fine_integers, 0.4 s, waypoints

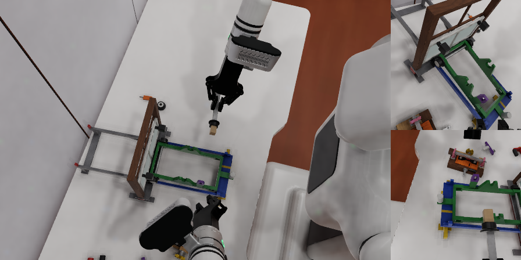R 289 -126 134, 12 55 -83, 97 11 21, 10. L 249 111 150, 16 -57 -81, -59 -71 38, 22. Camera 227 260 949, 11 -36 -93, -96 -29 0
28937,-12639,13427,-17816,-21219,-7493,989,24945,11140,15028,24628,-7453,4490,2207

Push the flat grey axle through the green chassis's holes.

27381,-4385,13418,-17914,-20719,-9079,0,25620,12304,15161,21938,-11461,6844,2220
